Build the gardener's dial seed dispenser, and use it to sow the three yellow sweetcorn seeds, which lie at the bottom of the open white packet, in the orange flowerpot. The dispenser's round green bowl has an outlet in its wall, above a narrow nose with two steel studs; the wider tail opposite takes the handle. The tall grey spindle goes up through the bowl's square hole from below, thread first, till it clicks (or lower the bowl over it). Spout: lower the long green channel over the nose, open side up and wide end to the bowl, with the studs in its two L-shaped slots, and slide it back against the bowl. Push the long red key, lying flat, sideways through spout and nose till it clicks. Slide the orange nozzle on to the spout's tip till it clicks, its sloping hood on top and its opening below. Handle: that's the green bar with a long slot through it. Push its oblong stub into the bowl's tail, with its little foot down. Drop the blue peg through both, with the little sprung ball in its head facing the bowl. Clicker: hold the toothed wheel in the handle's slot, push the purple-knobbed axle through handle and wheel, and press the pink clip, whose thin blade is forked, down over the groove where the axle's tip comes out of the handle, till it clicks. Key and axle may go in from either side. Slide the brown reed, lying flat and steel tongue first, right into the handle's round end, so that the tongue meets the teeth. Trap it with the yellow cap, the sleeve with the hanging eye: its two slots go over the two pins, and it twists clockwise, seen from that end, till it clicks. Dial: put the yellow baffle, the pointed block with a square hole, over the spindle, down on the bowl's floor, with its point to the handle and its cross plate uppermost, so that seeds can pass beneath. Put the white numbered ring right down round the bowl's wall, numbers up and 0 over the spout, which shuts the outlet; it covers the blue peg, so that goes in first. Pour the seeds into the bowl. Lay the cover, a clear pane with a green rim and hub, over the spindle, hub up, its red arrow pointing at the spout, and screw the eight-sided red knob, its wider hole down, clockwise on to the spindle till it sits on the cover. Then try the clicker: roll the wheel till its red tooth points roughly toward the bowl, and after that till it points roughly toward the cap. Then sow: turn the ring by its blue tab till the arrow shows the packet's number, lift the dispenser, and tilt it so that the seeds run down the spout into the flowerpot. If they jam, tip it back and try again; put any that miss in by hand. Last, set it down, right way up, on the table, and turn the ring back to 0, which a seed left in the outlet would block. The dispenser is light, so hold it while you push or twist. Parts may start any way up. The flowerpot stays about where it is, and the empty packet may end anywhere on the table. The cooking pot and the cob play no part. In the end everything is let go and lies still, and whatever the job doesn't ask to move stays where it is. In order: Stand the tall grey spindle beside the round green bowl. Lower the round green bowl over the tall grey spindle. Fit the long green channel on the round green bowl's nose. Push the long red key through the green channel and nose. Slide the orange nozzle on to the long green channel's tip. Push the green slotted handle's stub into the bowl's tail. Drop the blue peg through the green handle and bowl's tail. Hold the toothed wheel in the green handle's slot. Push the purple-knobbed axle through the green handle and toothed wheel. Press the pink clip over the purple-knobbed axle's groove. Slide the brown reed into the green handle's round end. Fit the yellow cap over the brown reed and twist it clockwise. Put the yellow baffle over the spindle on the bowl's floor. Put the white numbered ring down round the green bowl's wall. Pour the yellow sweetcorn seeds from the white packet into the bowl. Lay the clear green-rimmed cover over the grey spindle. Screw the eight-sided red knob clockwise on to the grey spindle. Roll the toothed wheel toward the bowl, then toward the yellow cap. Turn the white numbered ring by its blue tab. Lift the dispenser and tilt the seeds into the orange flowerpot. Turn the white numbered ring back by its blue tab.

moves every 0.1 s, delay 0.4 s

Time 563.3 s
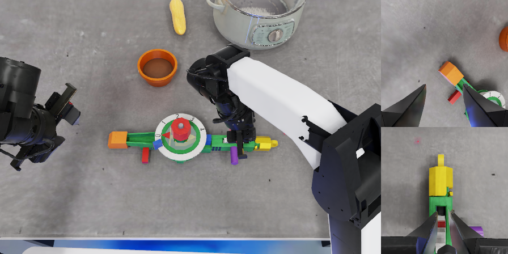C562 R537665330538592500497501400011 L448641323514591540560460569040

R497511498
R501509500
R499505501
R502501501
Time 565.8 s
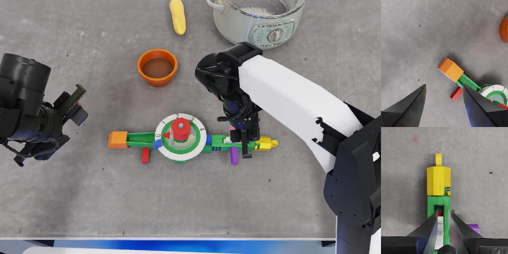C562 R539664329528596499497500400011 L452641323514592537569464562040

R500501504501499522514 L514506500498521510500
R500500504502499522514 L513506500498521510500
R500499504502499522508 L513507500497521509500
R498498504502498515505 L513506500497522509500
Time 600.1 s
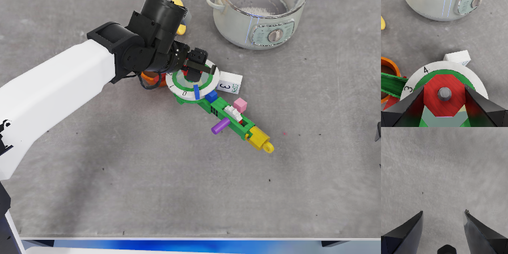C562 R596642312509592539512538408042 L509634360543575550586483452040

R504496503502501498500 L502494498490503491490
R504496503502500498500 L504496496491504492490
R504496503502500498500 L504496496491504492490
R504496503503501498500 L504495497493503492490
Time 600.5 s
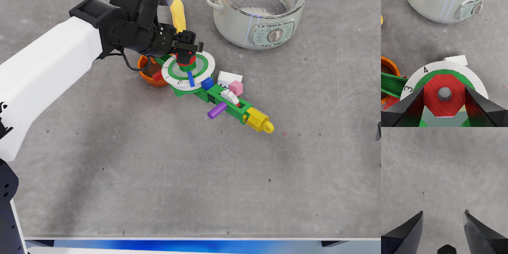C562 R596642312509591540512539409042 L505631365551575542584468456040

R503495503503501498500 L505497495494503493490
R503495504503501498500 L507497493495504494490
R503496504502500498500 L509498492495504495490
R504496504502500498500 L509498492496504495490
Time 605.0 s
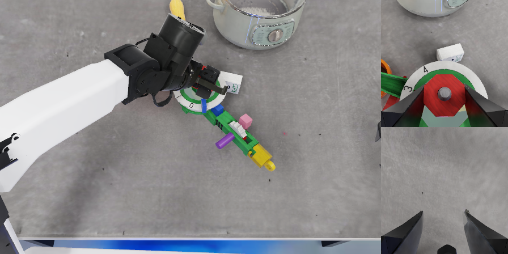C562 R596642312509592539512538408042 L515638353538573556585497447040

R504496503502501498500 L482496487503473501490
R504495503503500498500 L481496487503473502490
R504495503503500498500 L481495488504472502490
R504495504503501498500 L481494488505472502490
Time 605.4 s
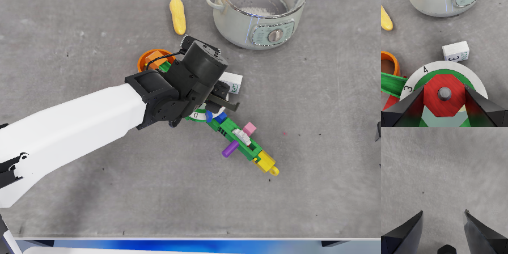C562 R596642312509591540513538409042 L516639349526571566590507456040

R504496504502501498500 L480494488505472503490
R504496504502501498500 L478494487505472504490
R504495504502500497500 L477499487506472505490
R504495503503500497500 L475503487506473506490
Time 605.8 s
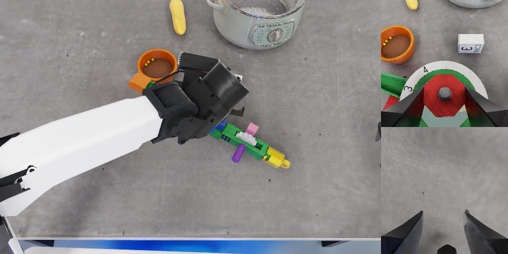C562 R596642312509591540512539409042 L512639342505572569599507485040

R504495503503501497500 L477510493507479505490
R504495503503501497500 L478510499508486503490
R504496503502501498500 L482507504509491503490
R504496504502501498500 L484502505509494503490
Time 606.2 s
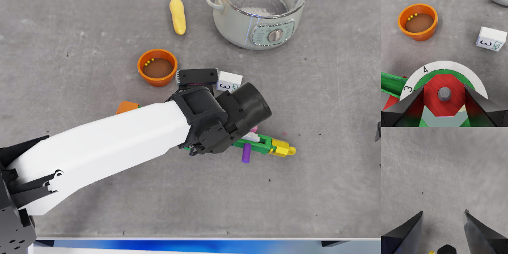C562 R596642312508592539512538408042 L509641335486574566599506515040

R504496504502501498500 L486499507509496503490
R504495503503501497500 L487498507508497504490
R504495503503501497500 L487498507507497505490
R504495503502501497500 L487499507507498505490
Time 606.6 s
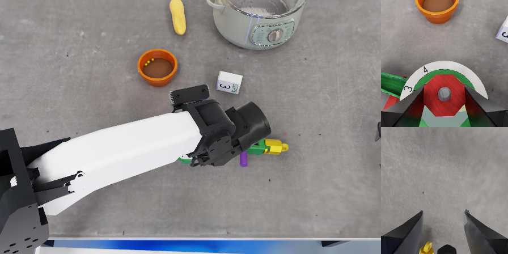C562 R596642312509591540513538409042 L506649332478576562596503529040

R505496504502501498500 L487499506507498505490
R505496503502501498500 L488499507507498505490
R505495503503501498500 L488496506507498505490
R504495503503500498500 L488494506507499506490
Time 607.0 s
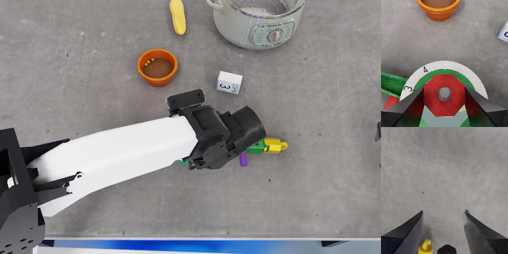C562 R596642312509591540513539409042 L505652332480576562595500531040

R503495504503500498500 L488491506507499506490
R503495504502500498500 L489491507507498507490
R503495504502500498500 L488491506506498507490
R503495503503500498500 L488491506506498507490
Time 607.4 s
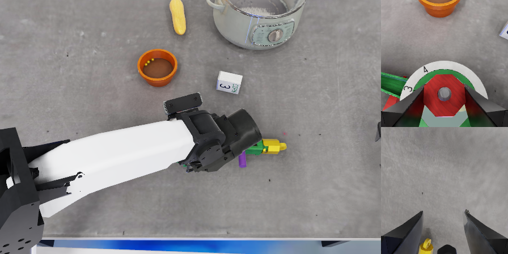C562 R596642312509591539512538408042 L505654332481576562595498531040

R503495503503500498500 L488491506506498507490
R503496503503500498500 L488491506507498507490
R504496503502501498500 L488491507507498507490
R504496504502501498500 L489491507507498507490
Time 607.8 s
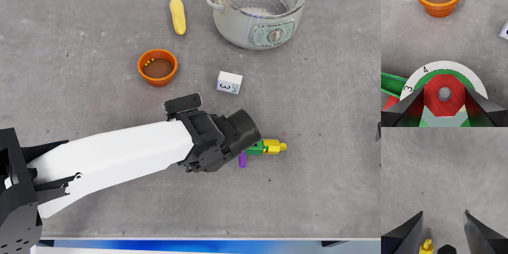C562 R596642312509592539512538408042 L505654332481576563595498531040

R504496504502501497500 L488491507507498507490
R504495503503500497500 L488491506507498507490
R504494503503501497500 L489491506507498507490
R504495504503501498500 L489491507507498507490
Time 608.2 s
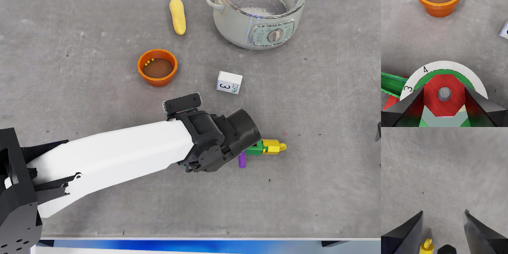C562 R596642312509591539512538408042 L505654332481576562595498531040

R505496504502501498500 L488491507507498507490
R505496504502501498500 L488491507507498507490
R504495503503501498500 L489491506507498507490
R504494503503501497500 L489491506507498507490
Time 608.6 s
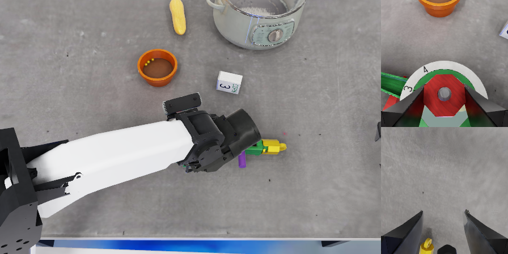C562 R596642312509591540513539409042 L505654332481576562595498531040

R504495503503501498500 L488491507507498507490
R504496503502500498500 L488491507507498507490
R504496504502500498500 L488491506507498507490
R504496504502501498500 L489491506507498507490
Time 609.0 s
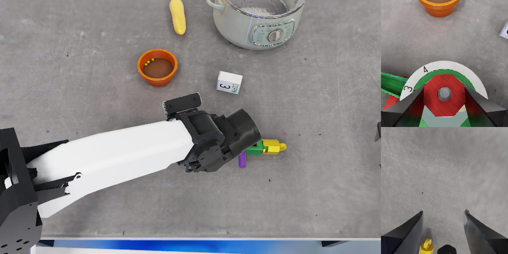C562 R596642312509591539512538408042 L505654332481576562595498531040

R504495503503501498500 L489491507507498507490
R504494503503501498500 L488491507507498507490
R504495504503500498500 L488491506507498507490
R503495504503500498500 L488491507507498507490
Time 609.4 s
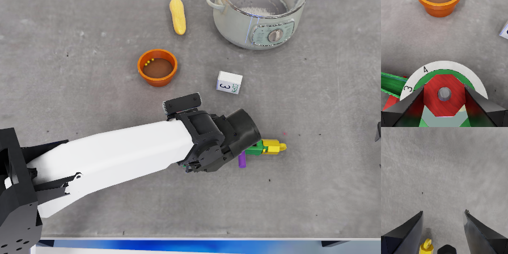C562 R596642312509592539512538408042 L505654332481576562595498531040

R503495504503500498500 L488491507507498507490
R504495504503501497500 L489491507507498507490
R503495504502501498500 L488494506507498506490
R504496504502501498500 L488497506507498505490
R504495503502500497500 L488500506507498505490
R504495503503500497500 L488500506507498505490
R504495503503501497500 L489497507507498505490
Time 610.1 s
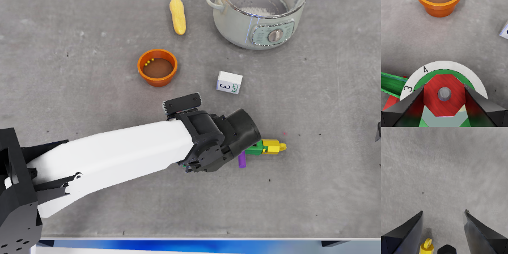C562 R596642312509591540512538409042 L505654332481576562595498531040

R504496503502501498500 L489500507506498505490
R505496503502501498500 L489502506506498505490
R505496503502501498500 L489502506506497505490
R504495503503501497500 L489502506505497505490
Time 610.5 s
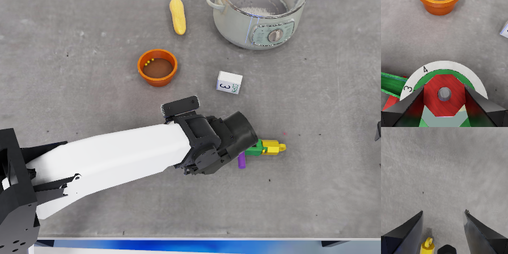C562 R596642312509591540512538409042 L504656332482576563595496531040

R504495503503501498500 L489502506505497505490
R504495503503500498500 L489502506505497505490
R504496503502500498500 L488501506504497505490
R503496504502500498500 L488501506504497505490
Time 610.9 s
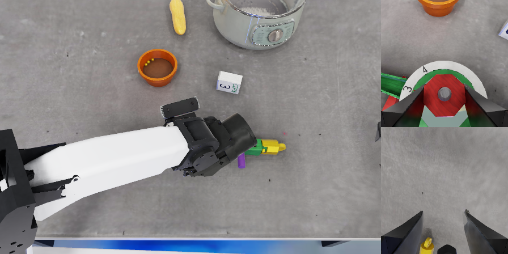C562 R596642312509592539512538408042 L504656332483575564595495530040

R503496503502501498500 L489501505504497505490
R503495503503501497500 L489502505504497505490
R504495503503501497500 L489501505504497505490
R505496503502501497500 L489501506504497505490
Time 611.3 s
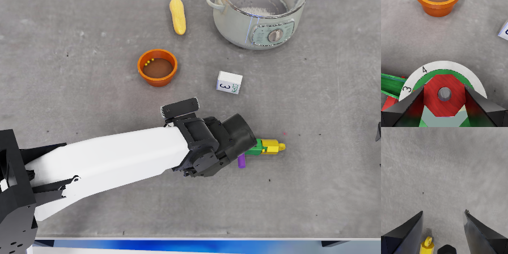C562 R596642312509591540512538408042 L505656332483574565595495530040

R505496504502501498500 L488501506504497505490
R505496503502501498500 L488502505504497505490
R504495503503501498500 L489501505504497505490
R504495503503500498500 L489501505504497505490
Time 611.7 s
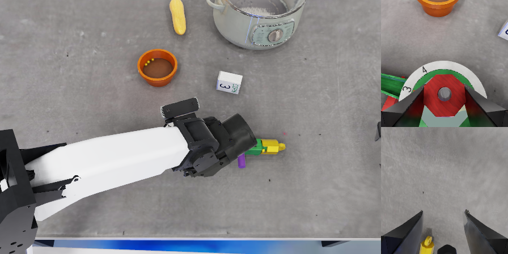C562 R596642312509591540513539409042 L505656332483574565595495530040

R504495504503500498500 L489502505504497506490
R504496504502500498500 L489502506504497506490
R504496504502501497500 L488501506504497506490
R504495504503501497500 L488501506504497505490
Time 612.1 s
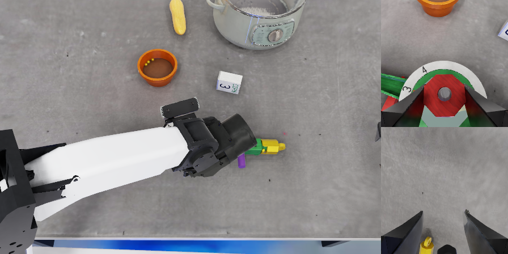C562 R596642312509591540512538408042 L505656332483574565595495530040

R504495503503501497500 L488501505504497505490
R504495503503501498500 L489501505504497505490
R504496503502501498500 L489501505504497505490
R504496504502501498500 L488501505504497505490
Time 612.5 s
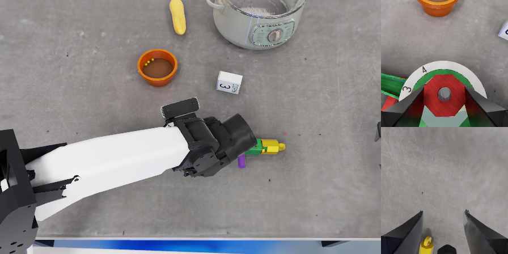C562 R596642312509592539512538408042 L505656332483574565595495530040

R504496503502501498500 L493501503502498503490
R504495503503501498500 L498500501501500501490
R504495503503501497500 L498500502501500501514
R504495503503501498500 L497500502501499501514
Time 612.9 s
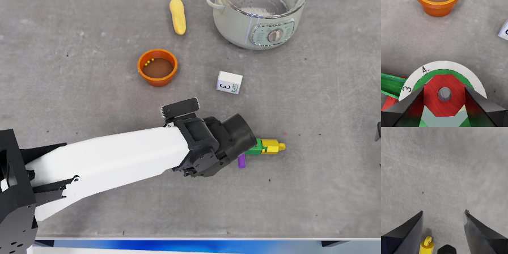C562 R596642312509591539513538408042 L505656332483574565595495530040

R504496504502501498500 L496500502502498502512
R504496504502501498500 L491502500502499506500
R504495503502500498500 L490502500502500507500
R504494503503500497500 L490502500502500507500
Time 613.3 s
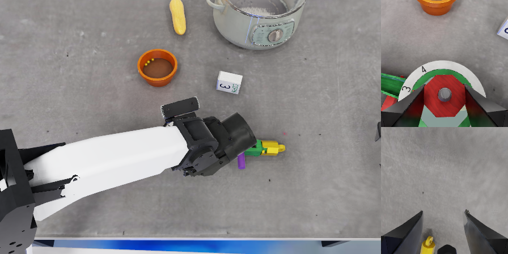C562 R596642312509591540513539409042 L506656332486575564595493530046

R504495503503501498500 L490503500501500507500
R491501507499501501500 L494497494501500506500
R477508511496502504500 L497490488500501505500
R469511512494503505500 L500486483499502505500
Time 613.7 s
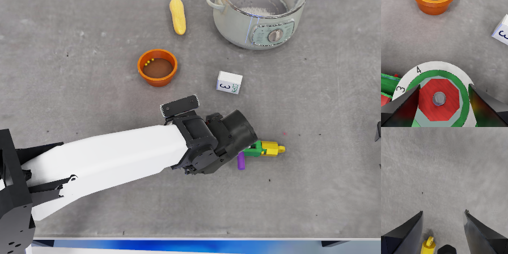C562 R596642312509592539512538408042 L507655332487576564595490531053

R482505508497504503500 L498491487500501505500
R483505509497504503500 L497497489497499504500
R476507511495503504500 L493500490494496503500
R469511512493503506500 L493501489493495503500
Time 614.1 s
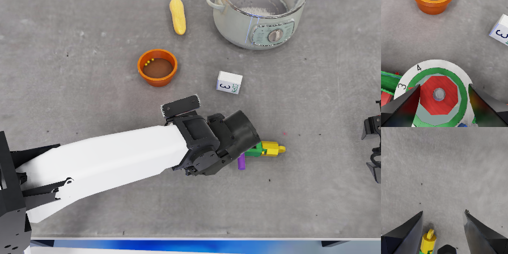C562 R591644313505593536512535407042 L507654331488576564595489531053

R480506508496503504500 L490504491495496505500
R480506509497503504500 L489507493494496506500
R474508511496503505500 L489508495493495505500
R467512513494503506500 L489508496492494503500
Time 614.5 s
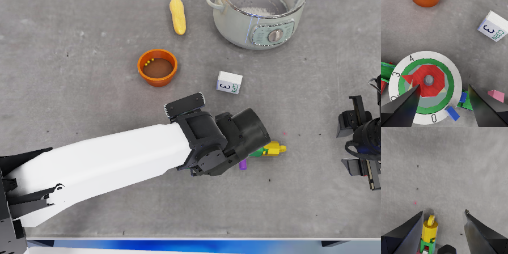C562 R579649317498597526508526404042 L512648327494580560593482533053

R479506511497503504500 L487509497494495505500
R479506511496503504500 L487510497494495506493
R473508512495503505500 L488511497493494505493
R466513512493503506500 L488510497492493504500
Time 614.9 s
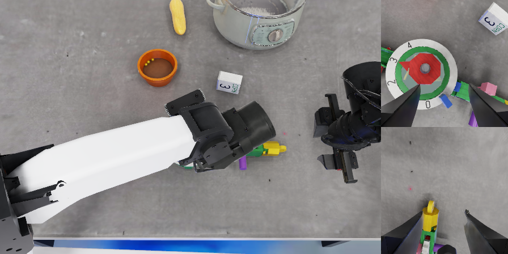C562 R569653319492598516505517402042 L514647325497585552590480539053

R479507509496503504500 L486509497494495506500
R479506510496503504500 L486510497494495506494
R477507511496503504500 L486511498494495506494
R476509509495502504500 L486512498494495506500
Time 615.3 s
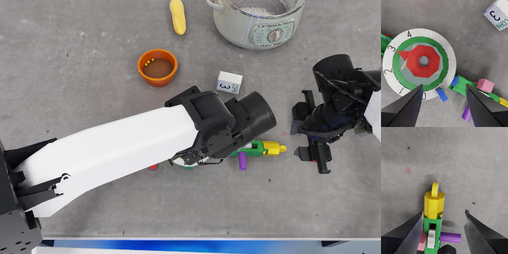C562 R561657322486599510502510401042 L515648324498589545586478546047

R481507508496502503500 L486511498495496507500
R485505508497502503500 L486511498496497507500
R491502505 L484510498497498508500
R497500503 L486511498493495507494
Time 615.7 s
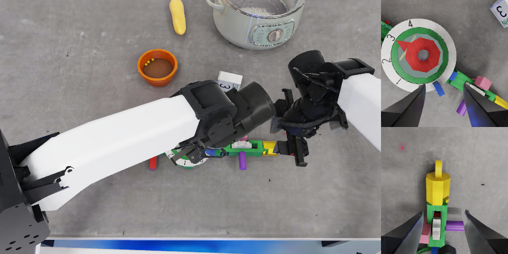C562 R550661325480598501499500400042 L516649324501593537581477555041

R500498503 L488513498489491505494
R501498503 L488515497486488504491
R501499503 L488516496485488504494
R501499503 L488516495484488505491
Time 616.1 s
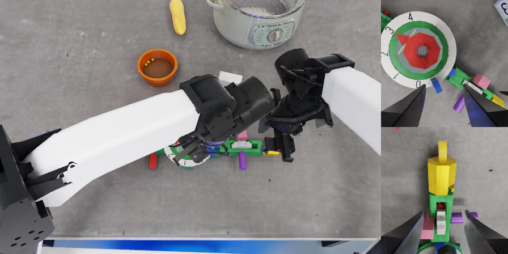C562 R545663327476597496498496400042 L517649323503594533578477558041

R501499503 L488516495484488505494
R501499503 L487516494484487506500
R501499503 L487516494483487506500
R501499502 L485514494488492508500
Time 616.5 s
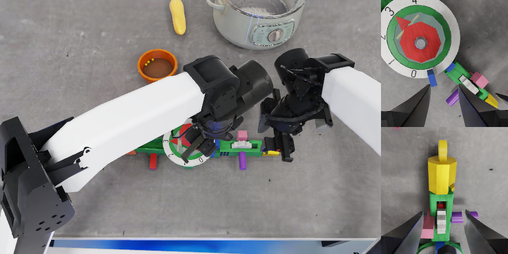C562 R545663327476597496498496400042 L519651324507598519568482571030

R501500502 L483512494494497510500
R501500502 L483510494498501510500
R501499502 L484511495498501510500
R501499502 L484511495498501510500
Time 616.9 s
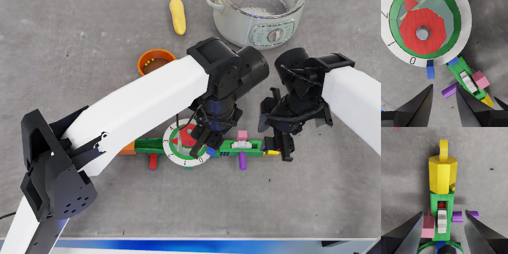C562 R545663327476597497498496400042 L521653324511599500554494584025

L484511495498501510500
L484511495498501510500
L484511495498502510500
L484511495498502510500
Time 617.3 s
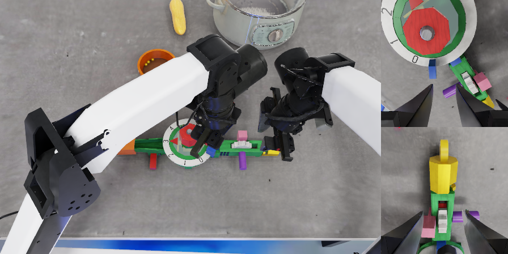C562 R545663327476597497497496400042 L521653324511599498552496585025

L483511495499501510500
L483511495499501510500
L484510496499501510500
L484510496499501510500
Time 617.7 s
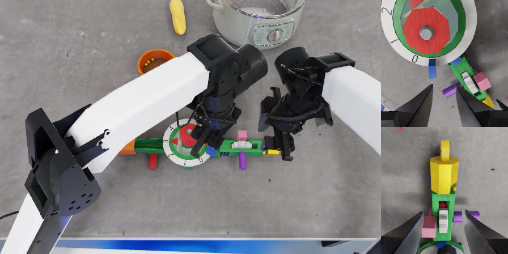C562 R545663327476597497497496400042 L521653324511599498552496585025

L484510496499501510500
L483511496498502510500
L483511496499502510500
R499510499501500501500 L483511496499501510500
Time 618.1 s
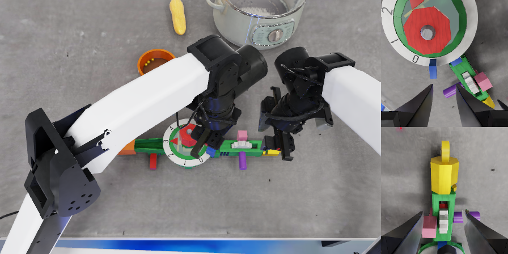C562 R545663327476597497497497400042 L521653323511599498552496585025

R499518499502500501500 L483511496499501510500
R499518498502499502500 L483510496499501510500
R497514500 L483510496499502510500
R497512500 L483510496499502510500
R496511500 L483510496499501510500
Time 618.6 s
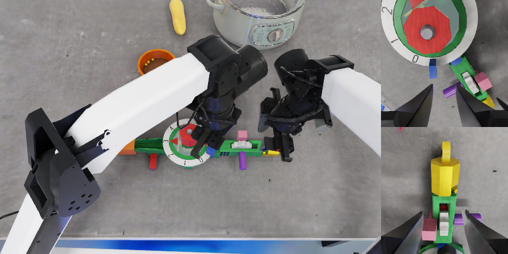C562 R545664327476597498497497400042 L521653323511599498552496585025

R496509498 L483510496499501510500
R496508498 L483510496499501510500
R496508498 L483510496499501510500
R496509499 L483510496499502510500
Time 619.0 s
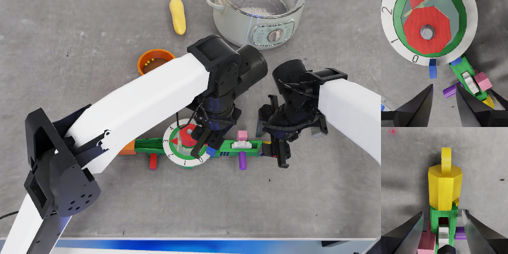C562 R545671327475597500497499400042 L521653323511599498552496585025

R496508498 L487508497499501508500
R497505498500500501460 L489507497499501507500
R498502498500500501460 L489507498499501507500
R498501499500500501471 L489507498499501507500
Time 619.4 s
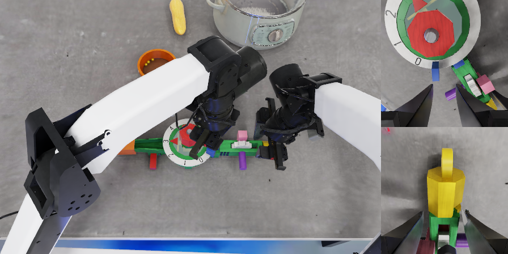C562 R544673327475597500498499400042 L520654323509600497552498585025

R499501498500500501471 L489507498499501507500
R499501498500500501471 L489507498499501506500
R499501498 L489507498500501506500
R498501498 L490507498500501506500
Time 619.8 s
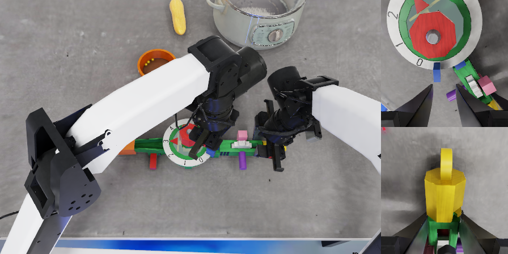C562 R544675327475597500498500400030 L520654323508600497552498585025

R498501498 L490506499500501506500
R499501498 L490506498499501506500
R499501498 L490506498499501506500
R499501498 L489506498499501506500
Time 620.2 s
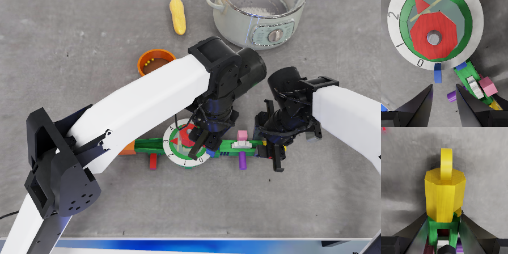C562 R544675327475597501498500400030 L519654323508600497552499585025

R498501498 L489507498499501507500
R498501498 L489507498499501507500
R499501498 L489507498499501506500
R499501498 L489506498499501506500
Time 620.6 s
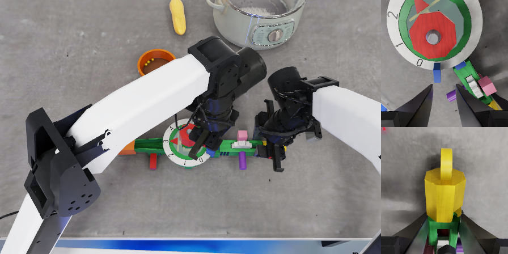C562 R544675327475597501498500400030 L520654323508600497552498585025

R499501498 L490506498500501506500
R499501499 L490506498500501506500
R499501499 L490506498500501506500
L489506498499501506500
L489506498499501506500
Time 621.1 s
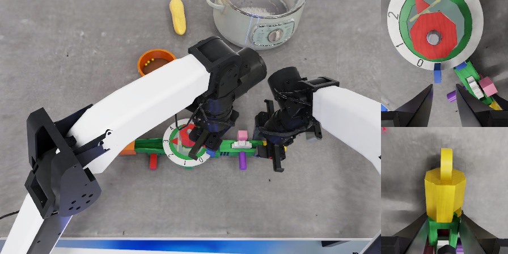C562 R544675327475597501498500400030 L519654323508600497552499585025

L491508497500501507500
L493512495502499508500
L494513494503499509500
L493511495502499508500
L491507498501500507500
L489507500500500507500
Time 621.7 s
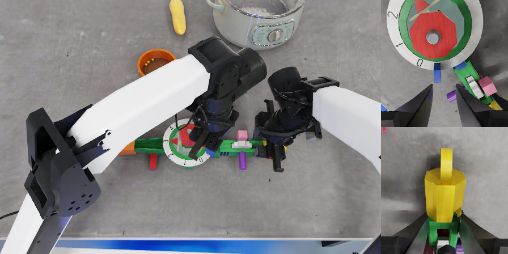C562 R544675327475597501498500400030 L520655323508600497552498585025

L489506500500500507500
L488507499500500507500
L488507499500501507500
L488507499500501507500
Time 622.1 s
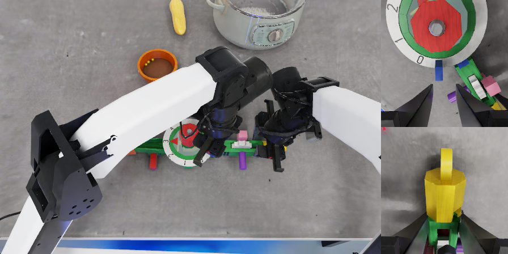C562 R544675327475597501498500400030 L521656321506600500551497586025

L489506499500501506500
L489506499500501506500
L489506499500501506500
L489506499500500507500
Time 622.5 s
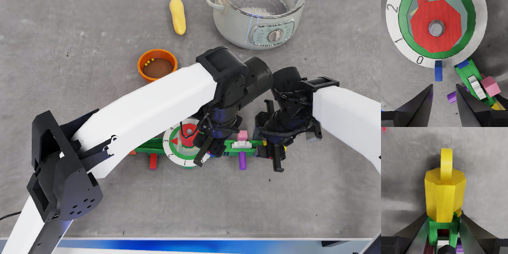C562 R544675327475597501498500400030 L521656321506600500551498586025

L489506499500500507500
L489506499500501507500
L488506498500501507500
L489506498500501507500
